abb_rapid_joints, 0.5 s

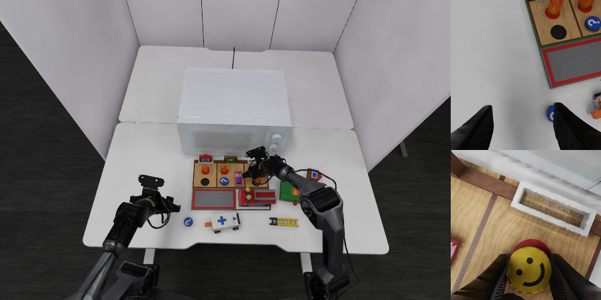R joints 25 122 -82 -6 30 7, 444 -102 30, 35 14 -93, 38 -92 0, 35. L joints -14 57 -38 -3 45 0, 235 247 202, 51 -15 -84, -20 -98 5, 50. Camera -93 47 1073, 52 -1 -85, 2 -100 2
T_ROB_R: MoveAbsJ [25.1,122.4,-81.9,-5.6,30.1,6.9], vmax, fine, tool0;
T_ROB_R: g_MoveTo 35.3;
T_ROB_L: MoveAbsJ [-14.4,56.6,-38.5,-2.8,45.0,0.4], vmax, fine, tool0;
T_ROB_L: g_MoveTo 50.1;

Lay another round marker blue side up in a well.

T_ROB_R: MoveAbsJ [28.3,102.8,-59.7,2.6,7.1,14.9], vmax, fine, tool0;
T_ROB_R: g_MoveTo 23.9;
T_ROB_L: MoveAbsJ [-13.9,75.0,-55.4,-28.0,53.2,-17.4], vmax, fine, tool0;
T_ROB_L: g_MoveTo 49.7;
